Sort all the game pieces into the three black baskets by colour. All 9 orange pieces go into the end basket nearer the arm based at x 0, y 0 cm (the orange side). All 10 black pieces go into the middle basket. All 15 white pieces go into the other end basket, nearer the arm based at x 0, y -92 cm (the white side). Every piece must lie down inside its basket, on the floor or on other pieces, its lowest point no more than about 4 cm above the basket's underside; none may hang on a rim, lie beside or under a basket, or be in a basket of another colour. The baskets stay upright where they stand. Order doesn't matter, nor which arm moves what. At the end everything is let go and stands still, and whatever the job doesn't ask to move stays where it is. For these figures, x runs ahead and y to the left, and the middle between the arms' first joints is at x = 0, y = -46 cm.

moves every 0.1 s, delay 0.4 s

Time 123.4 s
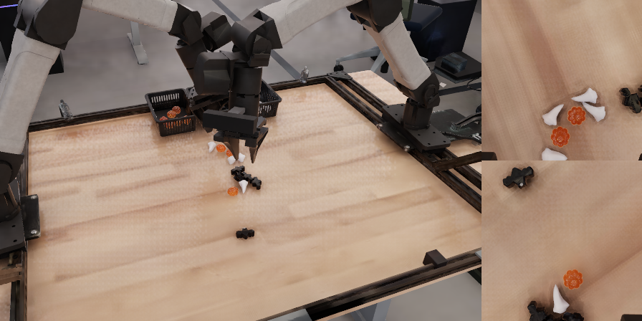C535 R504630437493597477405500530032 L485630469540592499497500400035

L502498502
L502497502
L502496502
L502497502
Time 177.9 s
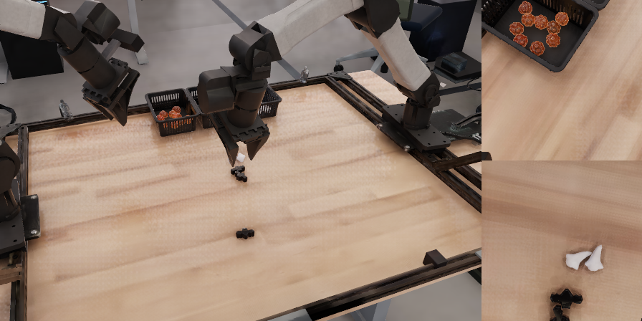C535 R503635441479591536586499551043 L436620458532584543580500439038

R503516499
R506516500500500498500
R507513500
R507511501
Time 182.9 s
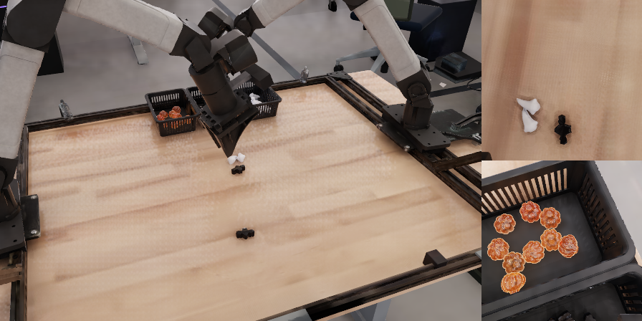C535 R481640512442582498500502600030 L494630445535591521549501413038

R536422492503506505500 L498503499
R560445487503510503500
R583479480501512498506
R588502477500512495506
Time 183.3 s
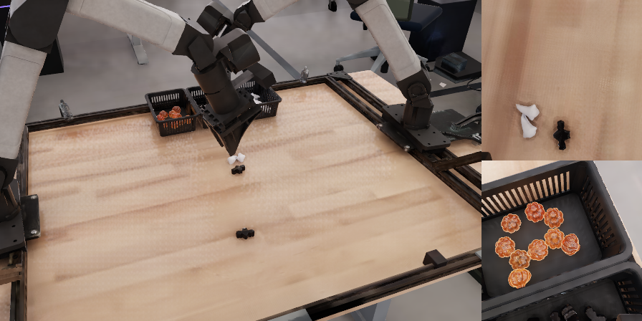C535 R482633512444583498500503600030 L495630445536591521549501413038

R583507479500512495507
R580503481500513498500
R569495485501511501500
R562493488502510502500
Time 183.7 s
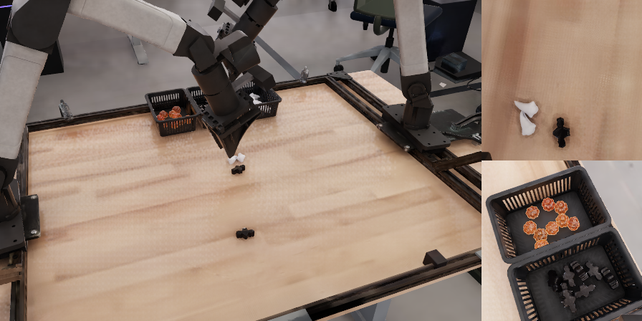C535 R501617507442581502506501600033 L495630445535592520549500413038

R544495492502507502500
R533500494501506500500
R520502497501504499500
R513502499501503498500
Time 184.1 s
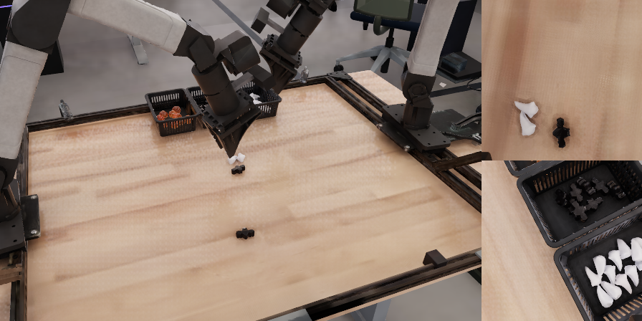C535 R527620499447584506515502599037 L495630445535592520549500413038

R509500500
R507499500
R507499500
R506499500
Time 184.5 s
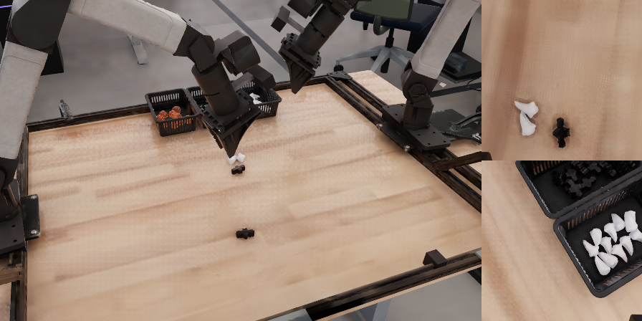C535 R536620497446584509519502598037 L495630445535592520549500413038

R506499500
R505500500
R503501500
hold
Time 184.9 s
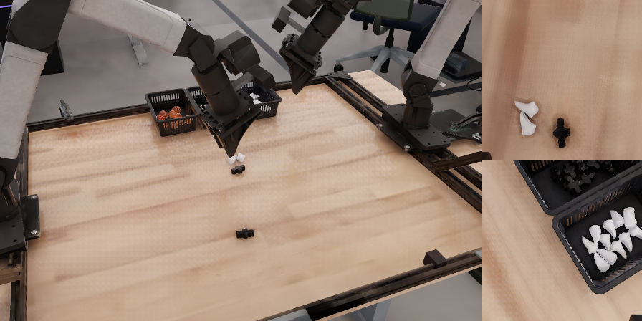C535 R537620497447584510520501598037 L495630445535592520549500413038

hold
hold
hold
L506498505501498499500
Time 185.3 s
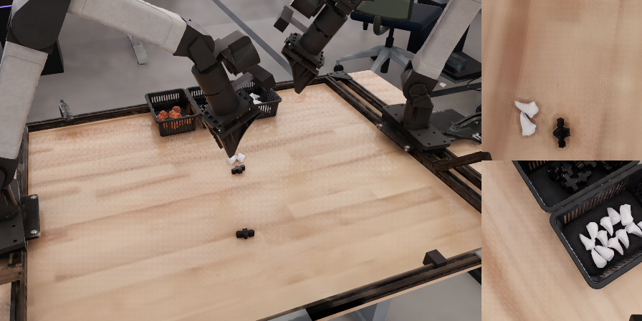C535 R538619497447584511521501598037 L495630445535592520549500413038

L512495509502495499500
L518501513502494498500
L519510513501493499500
L509528509500494502500
L503540506500494503500
L497539503500496503500
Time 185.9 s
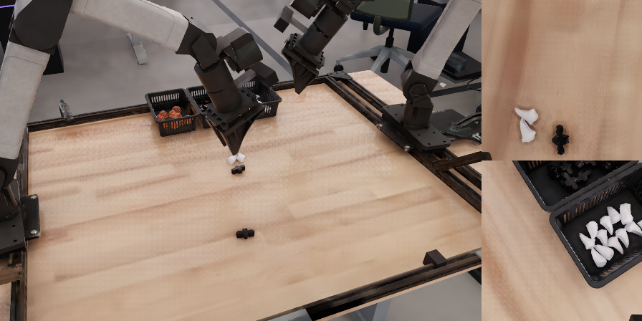C535 R538619497447584511521501598037 L498629446537591521551500414038

L496533501500497502500
L496525501
L498519502
L499515501501501500500
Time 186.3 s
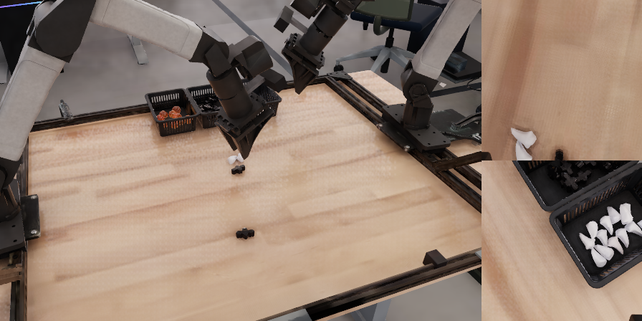C535 R538619497447584511521501598037 L502636449535591522555499417038

L498514499
L497513498
L496512498
L495511498
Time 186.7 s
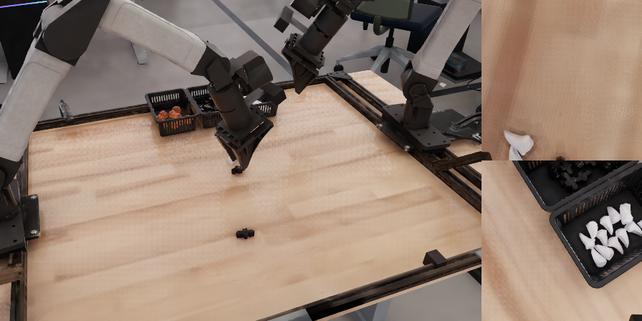C535 R538619497447584511521501598037 L502641449534591522557499418038

L495511497500502502500
L494511497500502503500
L494511497500502503500
L495509498
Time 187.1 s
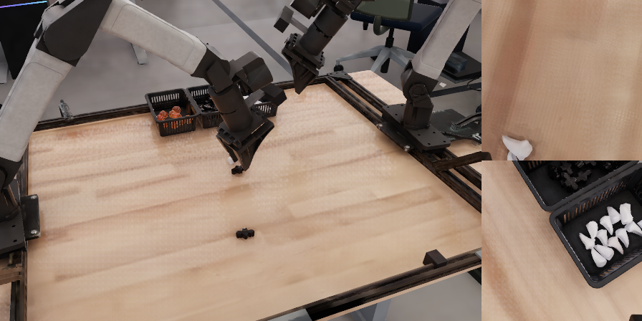C535 R538619497447584511521501598037 L502642449535591523557499418038

L496506499
L498502500
hold
L501498501
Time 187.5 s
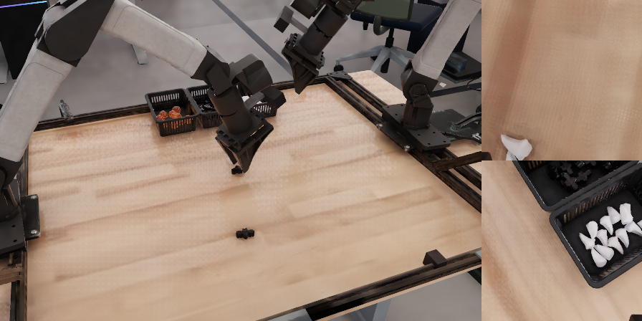C535 R538619497447584511521501598037 L502644449534591522556499417038

L501498501
L501498501
L501498501
L501498501
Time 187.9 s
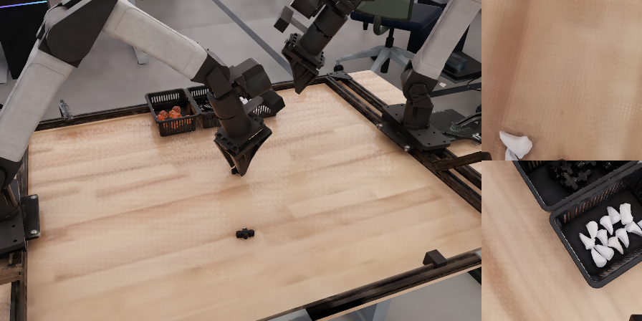C535 R538619497447584511521501598037 L501645448533592522556500417038

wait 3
L501499500500499499462
L501499500500500499462
L501498500500500499476
L501499499500500499483
L500499499500500500483
L500499500500500500483
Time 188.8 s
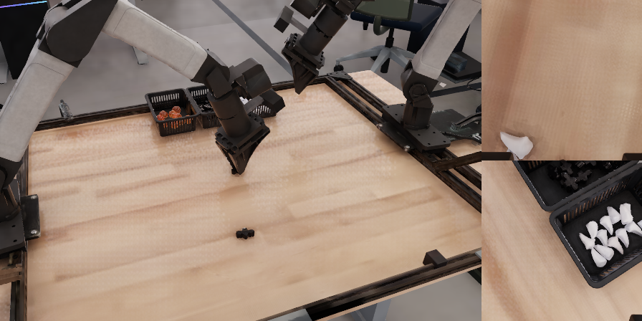C535 R538619497447584511521501598037 L501645449533592522555500417021

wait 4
L500477499500500499490
L501455500500500497490
L498435507501502495490
L498417516503505492490
L495425544506511487490
L488443568509516485490
L482471584510521486490
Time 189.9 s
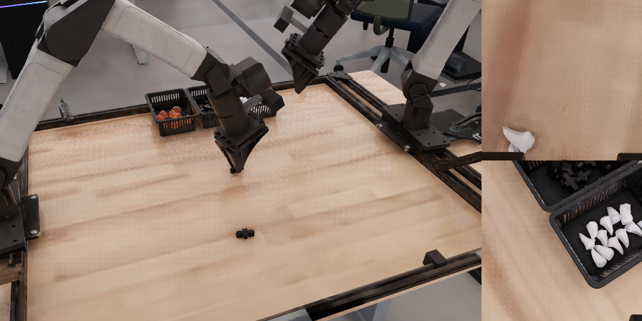C535 R538619497447584511521501598037 L500642448532592522555501417017

L484489589510526485490
L489494582509530484490
L494496577507533482490
L502508570507532482490
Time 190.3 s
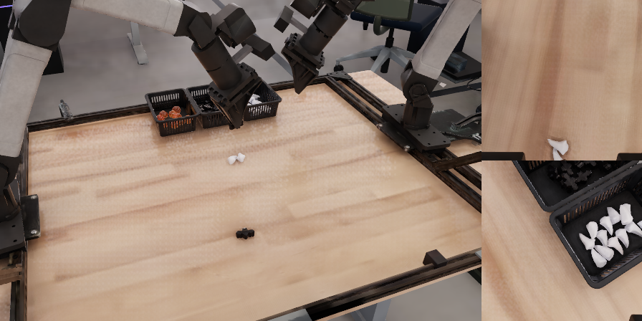C535 R538619497447584511521501598037 L498621463546585525550499413017

L507520564507530482490
L508540537504523487490
L508554514501517493490
L511547495499512496490
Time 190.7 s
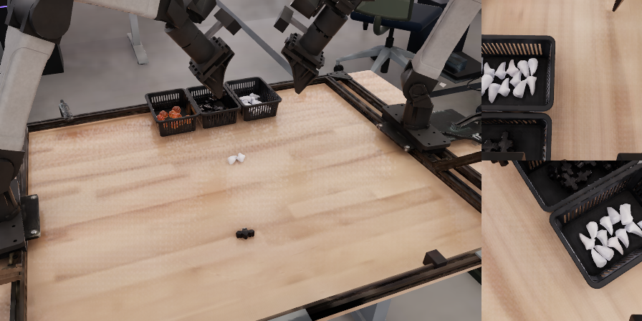C535 R538619497447584511521501598037 L488620494561576521533500405017

L513535491499509497490
L511519495501506497514
L509509498502504497512
L507504499501503497512
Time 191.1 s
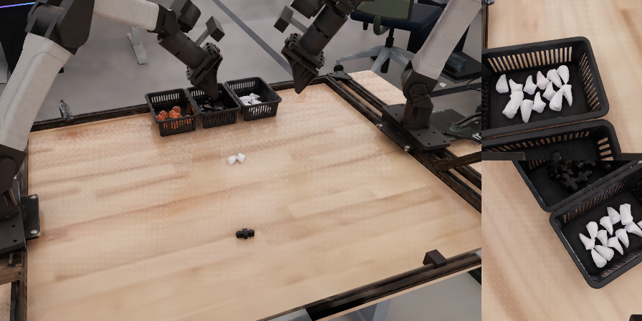C535 R538619497447584511521501598037 L486632509571569512517500401017

L506502497500502498500
L505477497501502498500
L504453499502502497500
L503435490502501499500
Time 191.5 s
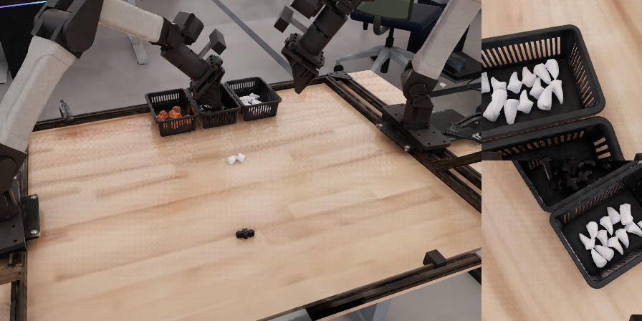C535 R538619497447584511521501598037 L488637508573568509513500401030

L503418482503500500500
L505431454503499502500
L507454429501498504500
L506485408498498508500
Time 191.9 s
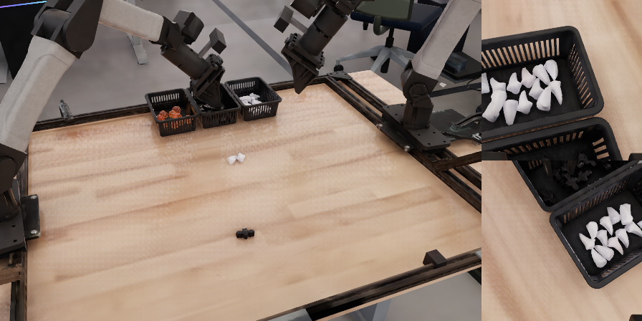C535 R538619497447584511521501598037 L488635508573568508512499401029

L507505406496497510500
R489498492500496501500 L507510414497495511500
R478496484500492502500 L505505421499492510500
R464499468500479499500 L502499423500491510505
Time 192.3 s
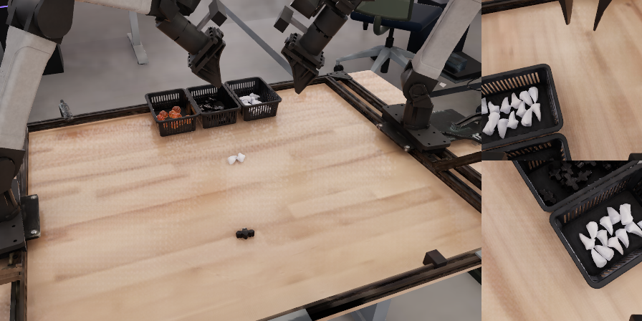C535 R538619497447584511521501598037 L490616493572569510511503401029

R452498457499469497500 L499496421500491511505
R441497448500456496496 L501497420500491511505
R439498443501447495500 L500502419499491512500
R443502444503447494500 L499507419498491513500
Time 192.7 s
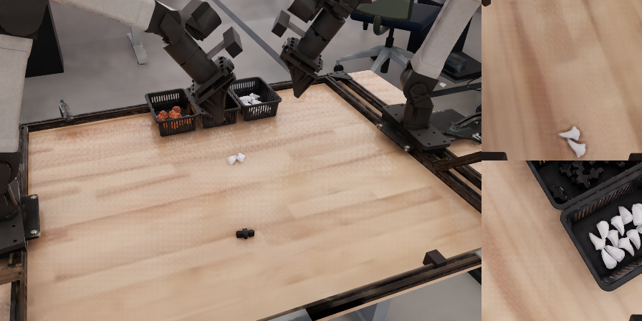C535 R536621494449586508516500599037 L491621460561579504508499400029

R448507445504449494500 L499509420497491513500
R464516459504463495500 L499511422498491511500
R477523471503475496500 L502514425498491510500
R494517488502486496500 L506523445499491508500
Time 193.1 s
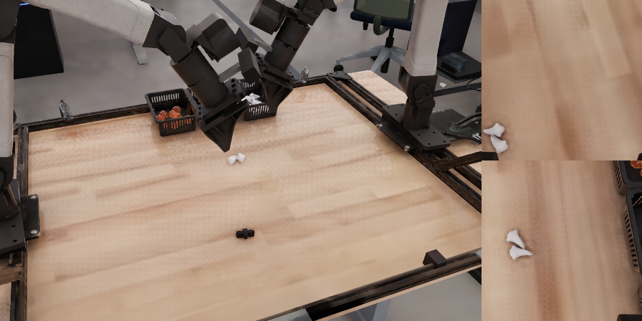C535 R517623478456589487473501596031 L495621432553585505508501400034

R498507496501493497500 L508530464499491506500
R497497501500497500500 L505523486500491504500
R495492501 L505511500500492502500
R495492501 L507501502500495499500
